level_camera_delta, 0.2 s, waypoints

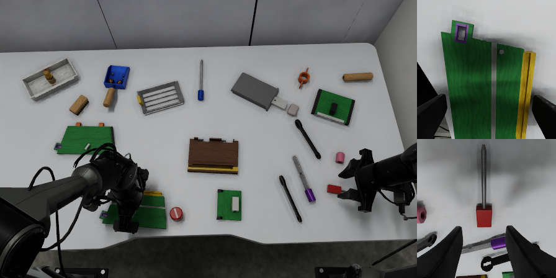R 329 805 224, -31 95 7, -19 1 -98, 46. L -186 829 180, -1 100 -8, 10 8 99, 100. Camera 853, -1 92 40, 100 1 0

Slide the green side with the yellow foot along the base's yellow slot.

R500500500500500500501 L500506499500500500500
